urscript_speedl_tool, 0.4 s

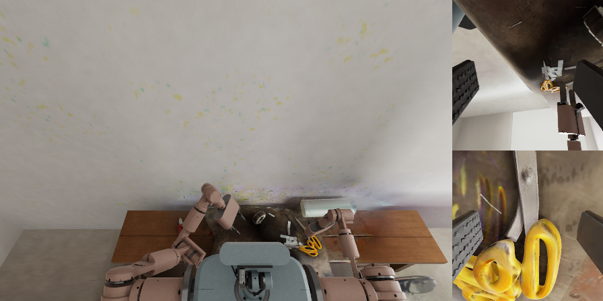R 481 1375 519, -4 100 9, 93 0 37, 77. L 44 1185 498, 49 85 -20, 38 0 93, 77. Camera 1408, -2 75 66, 100 3 0

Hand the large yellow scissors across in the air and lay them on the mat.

speedl(in_tool([0.002, 0.002, 0.013, 0.00, 0.01, 0.02]), a=5) # right
rq_move(17) # right
speedl(in_tool([0.000, 0.000, 0.000, 0.00, 0.00, 0.00]), a=5) # left
rq_move(15) # left
